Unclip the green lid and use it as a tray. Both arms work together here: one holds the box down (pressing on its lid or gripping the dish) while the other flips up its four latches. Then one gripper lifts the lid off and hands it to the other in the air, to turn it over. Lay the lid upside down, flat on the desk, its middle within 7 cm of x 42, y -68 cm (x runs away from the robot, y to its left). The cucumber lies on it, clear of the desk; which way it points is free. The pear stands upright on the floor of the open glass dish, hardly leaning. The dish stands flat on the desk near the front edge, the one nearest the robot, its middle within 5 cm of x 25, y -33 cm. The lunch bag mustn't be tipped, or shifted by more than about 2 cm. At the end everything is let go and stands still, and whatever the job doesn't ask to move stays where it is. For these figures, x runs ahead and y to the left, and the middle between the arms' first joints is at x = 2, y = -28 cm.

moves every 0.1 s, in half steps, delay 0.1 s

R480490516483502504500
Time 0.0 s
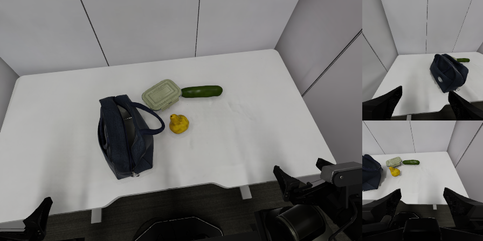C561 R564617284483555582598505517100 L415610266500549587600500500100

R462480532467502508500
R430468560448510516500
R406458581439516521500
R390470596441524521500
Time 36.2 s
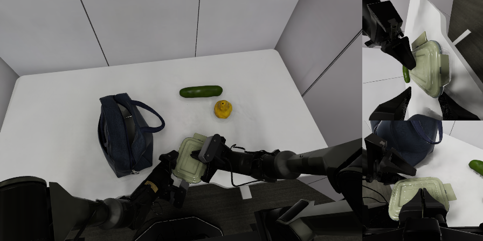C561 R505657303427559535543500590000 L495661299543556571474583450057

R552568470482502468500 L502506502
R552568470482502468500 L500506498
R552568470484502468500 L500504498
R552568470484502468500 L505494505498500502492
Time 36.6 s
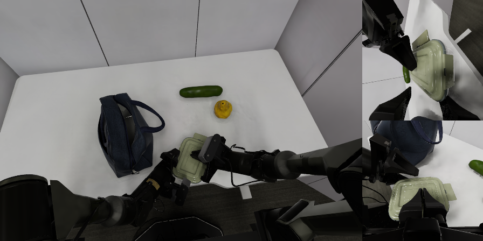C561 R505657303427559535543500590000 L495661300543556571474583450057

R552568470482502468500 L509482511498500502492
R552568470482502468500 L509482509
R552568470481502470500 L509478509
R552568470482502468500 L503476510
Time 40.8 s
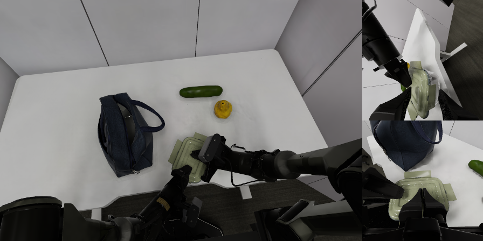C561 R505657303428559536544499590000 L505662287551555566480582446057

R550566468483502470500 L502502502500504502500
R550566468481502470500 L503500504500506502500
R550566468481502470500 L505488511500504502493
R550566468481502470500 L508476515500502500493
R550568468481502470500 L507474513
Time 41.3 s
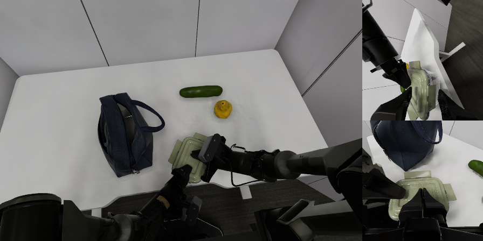C561 R505657303428559536544499590000 L505662287551557564477581446053

R550568468481502470500 L507474511
R550568468481500470500 L505474505503498494500
R550566468483500470500 L502476500503498494500
R550566468483502470500 L498476496503498494500
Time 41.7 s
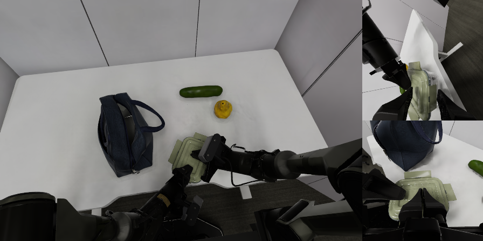C561 R505657303428559536544499590000 L505662287551559563475580446051

R550566468483502470500 L497476492505498495500
R550566468481502470500 L495470487505498495500
R550566468481502470500 L493464487505498495500
R550568468481502470500 L492466485505496495486
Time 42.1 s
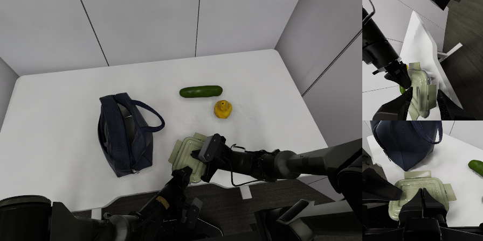C561 R505657303428559536544499590000 L505661285551559562475580445051

R550568468481502470500 L492466485505496493486
R550566468483502470500 L493472491507496493477
R550566468483502470500 L497478496507496491483
R550566468481502470500 L498482500507496491478
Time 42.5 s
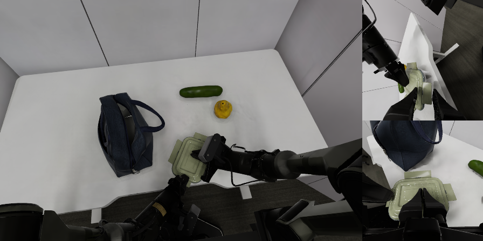C561 R505657304428559536544499590000 L503661281550561561473578444027

R550568468481500470500 L500486504509494489485
R550568468481502470500 L501484508509494491486
R548566465481500470500 L501484510509496493491
R547566463483500470500 L501488510507498495494
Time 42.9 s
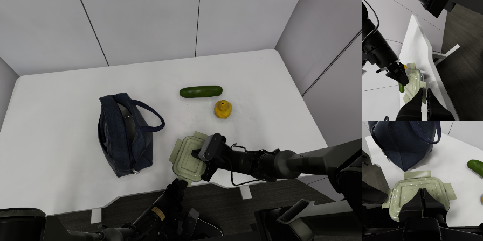C561 R506657304428559536545499589000 L503660279552559562475580445006

R549566464481500470500 L501490510505498495500
R549566464481500470500 L501490510504498497500
R549568464481500470500 L499490510506496497500
R549568464481498470500 L501490510506496497496
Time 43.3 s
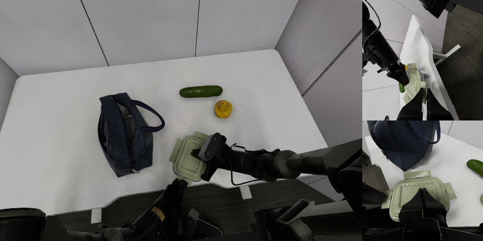C561 R506657304428559537545499589000 L503660279552558562476580445005

R549568464481498470500 L501490510506498497496
R547568463481498470500 L499490512504496497496
R547566461483498470500 L499490512504496497496
R547566461483498470500 L499490510504498497496
R547566463483500470500 L499490510504498497496
R547568463481500470500 L499490510504496497496
R549568462481500470500 L499490510504498497496
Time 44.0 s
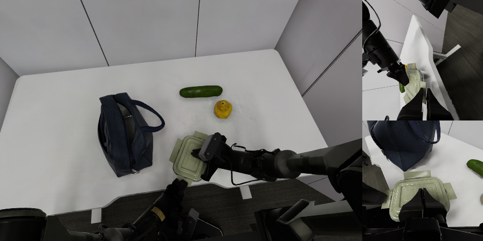C561 R506657304428559537545499589000 L503660279552558562476580445005

R549566462481498470500 L499490510504498497496
R547566463481498470500 L499490510504498497496
R549568464481498470500 L499490510504496497496
R549568462483498470500 L499490510504496497496
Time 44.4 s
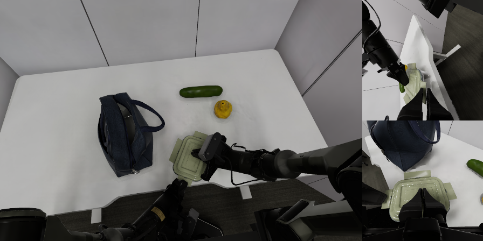C561 R506657304428559537545499589000 L503660280552558562476580445005

R549568462483498470500 L499490510504498497496
R547566461483498470500 L503490512504494497534
R549566464483500470500 L506488517504490497534
R549566464483500470500 L508494521504492498524
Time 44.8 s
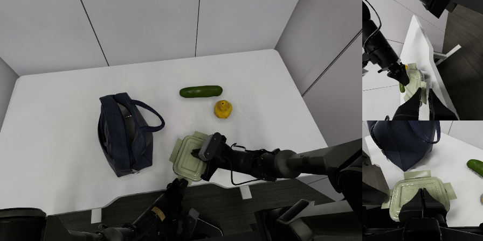C561 R506657304428560537545499589000 L503660280552558563477581445023

R549568462481500470500 L505502525504494498505
R547568461481498470500 L502504518
R547568461481498470500 L501500512
R549566462481500470500 L501486510
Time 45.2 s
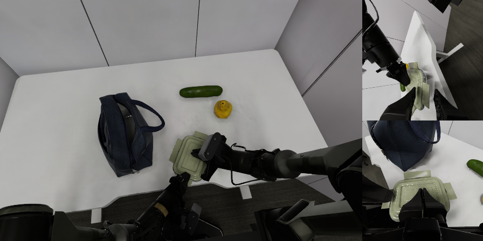C561 R506657304428559537545499589000 L504661283550557565478581446037

R549566464483500470500 L503478508
R549568462483498470500 L501476506502498498482
R549568462481498470500 L500476502502498498482
R549568462481500470500 L497490496500498498479
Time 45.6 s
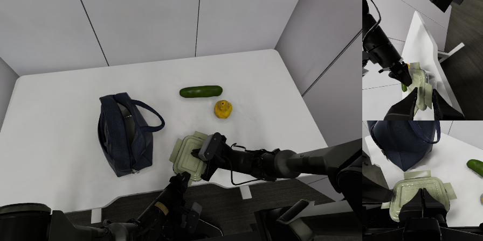C561 R506657304428559537545499589000 L504659284550557565477581447025

R549568462481500470500 L497498492500498496488
R549568462483498470500 L499498494500498496487
R549568462481500470500 L500492498503498494492
R549566462481500470500 L500492498502498496494
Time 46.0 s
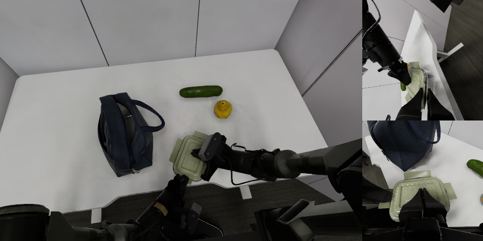C561 R506657304428559537545499589000 L504660283550558565478581445007

R549566462481500470500 L500492498504500498494
R549568462481500470500 L500492498504500498494
R549568462481498470500 L500492498
R549568462481498470500 L500492498
R549568462481500470500 L500492498
R547568461483498470500 L500492498
R549568462483498470500 L500494498
R549568462481500470500 L500494498
R549566464481500470500 L500494498
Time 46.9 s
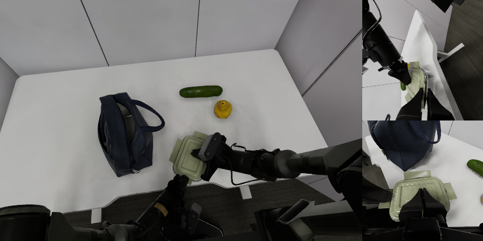C561 R506657304428560536545499589000 L504660283550557565479581445007

R549568464481500470500 L500494498
R549568462481500470500 L500494498
R549568464483500470500 L500494500
R549568464483500470500 L500494500
R549568464481500470500 L500494500
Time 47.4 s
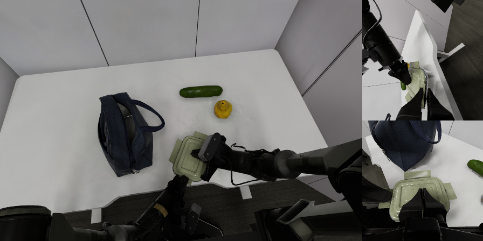C561 R505657304428559536544499590000 L504660283550557566480581445007

R549566464481500470500 L500494500
R551566464481500472500 L502494500
R551568464483500470500 L502494500
R549568464483500470500 L502494502
R549566464481500472500 L502494502
R550566466483500472500 L502494502
R548566465483500472500 L502494502
R549564464483500472500 L502494500
R548564465483500472500 L502494502
R548564465483500472500 L502494502
R549564464483500472500 L502494502
R548564465483500472500 L502494502
R549564464483500472500 L502494502
R538548470486500480500 L502494502
R527532475491500489500 L502496500
R508506483498500504500 L502496502
R489480493506500519500 L502496502
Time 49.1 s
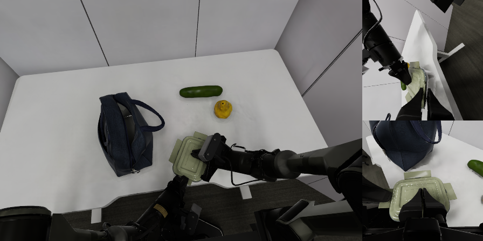C561 R505657304428559536544499590000 L504660283550557566480581446007

R488452497504504531514 L501476506507500495494
R489426507503508541508 L503458510512500487495
R532408500496518534519 L507440523514500482495
R570400484487526525514 L512426536517500476495
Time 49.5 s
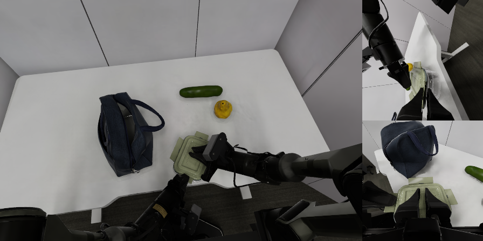C561 R505648304421546540547505588011 L504655284552551568481585451006

R600406472497534512526 L516420550517500476495
R611418467506542501518 L519420561519500476495
R598438475517542496519 L524422569517500478495
R585452484521540494511 L528422572517502480495
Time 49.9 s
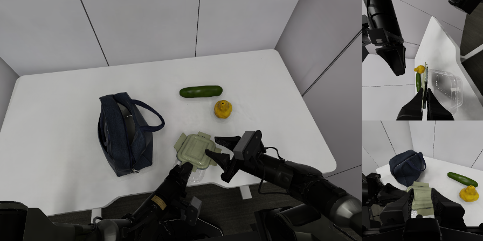C561 R518629301425536555561508579041 L507643290558537572489592461006

R553480494513526495505 L529428576514502484495
R530498500504516497500 L531434578512504487495
R514508502500508496500 L534448583507504491495
R510508503500506498500 L536458587505506495495
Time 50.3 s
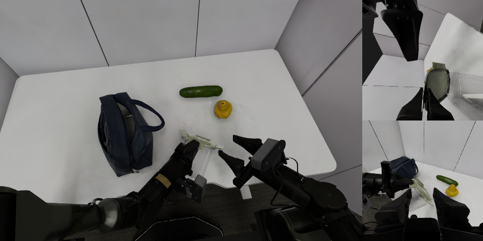C561 R526623299432531567571501571049 L512632303562525575497596471006

R508510503 L536464589
R508510503 L534472587498504500495
R506506503 L525456561
R506506503 L513436540
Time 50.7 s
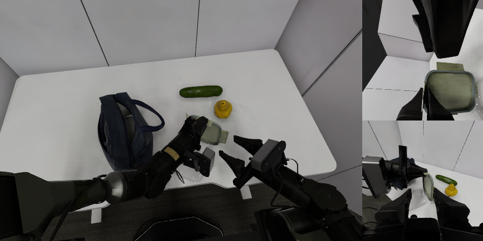C561 R526623299433531568571501570049 L517624317564521574498597474006

R505506505 L492426517498516504495
R506506503 L473410509500528504495
R501498510 L459420503501538506495
R494492513 L460446497499540510495
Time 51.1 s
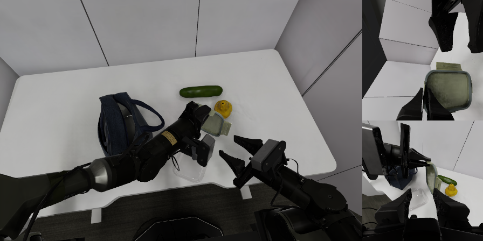C561 R526623299433531567571501570049 L517614319571524566491596475006

R496492516 L468474498497528510495
R497488522 L472484499495522509495
R495486524 L471480503497520508495
R491482525 L477480505496512502495
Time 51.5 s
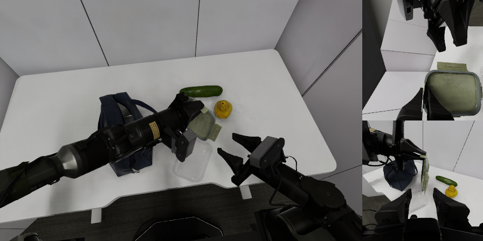C561 R525621300433531567571502570049 L512610317581528551480596479006

R489482525 L483484508
R494488519 L491484509
R500496514 L495484511497496496495
R503502510 L493484511497494496495
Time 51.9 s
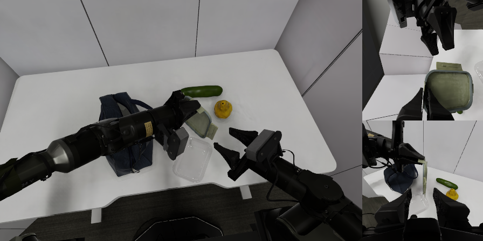C561 R523618302433531568571502570049 L510609316583531547477595479006

R503504508 L492484513497494496495
R503504508 L492486513498494496495
R503502508 L492486513497494496495
R503502508 L492486513498494496495
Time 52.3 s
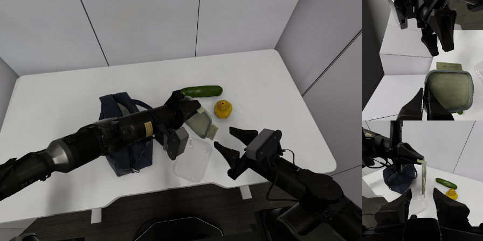C561 R523618302433531568572502570049 L510609316583531546477595479006

R503502508 L492486513498494496495
R503504506 L492486513498494496495
R503504506 L492486513498494496495
R505504507 L492486515497494496495
R505504507 L492486513497494496495
R503504506 L492486513497494496495
R503504506 L492486515498494496495
R503504506 L492488515498494496495
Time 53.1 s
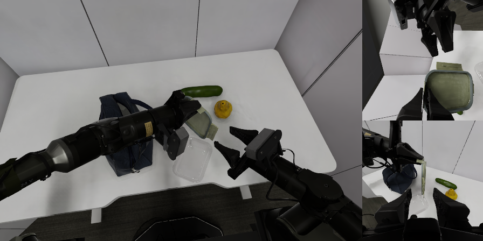C561 R523618303434531568572501569049 L510609316583531546477595479006

R503504506 L490486515498494496495
R503504506 L492486515498494496495
R503504506 L492486513498494496495
R501504506 L492486513498494496495
R501504506 L492486513498494496495
R502504504 L492486513498494496495
R503504504 L492486513498494496495
R503504506 L492488513498494496495
R503504506 L495492509497494496495
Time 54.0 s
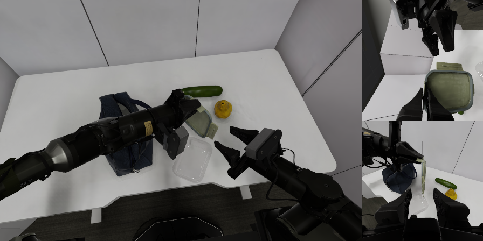C561 R523618303434531568572501569049 L510608317583530547477595479006

R502504504 L495498507
R502504504 L495500505
R503504506 L496500503
R503504506 L498500504
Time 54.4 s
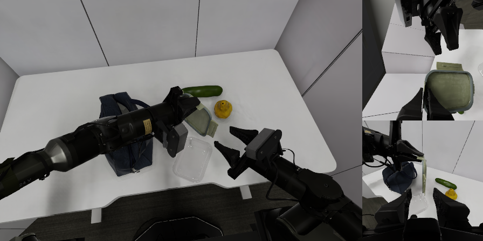C561 R523618303434531568572501569049 L509607318583529548479595478006

R503504506 L498502504
R502504504 L498502504
R502504504 L498502504
R492506515498504498500 L498502504
R487514521496506498500 L498502504
R483518528492508497500 L498502504
R485522528494512497500 L498502504
R478522530496512498487 L498502504
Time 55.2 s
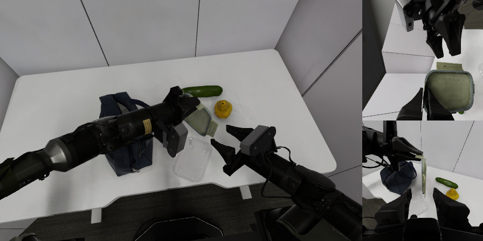C561 R521620305435533569573504568049 L509607318583529548480595478006

R476522535498512496487 L498502504
R481516528500510496493 L498502502
R489506521502508496500
R499500512502504498463
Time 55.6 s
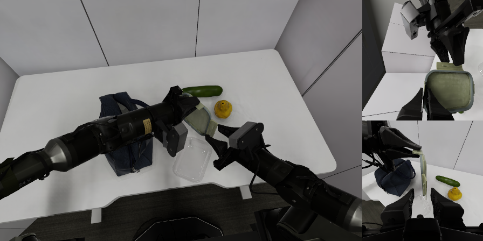C561 R517624309438535570576506565037 L509607318583529548480595478006

R499498508502500498463
R497498506502500498478
R497500506502500496495
R499500506504498497500
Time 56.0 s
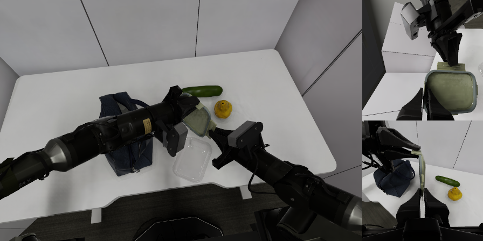C561 R517623309438535570577506564005 L509607318582529549480595478006

R499500506
R498500504
R498500504
R499500506
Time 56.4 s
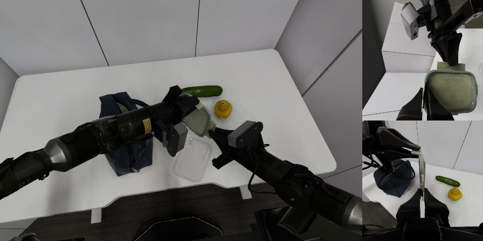C561 R517623309438535570576507564005 L509607318582529549480595478006

R499500506
R499500506
R499500506
R500500504
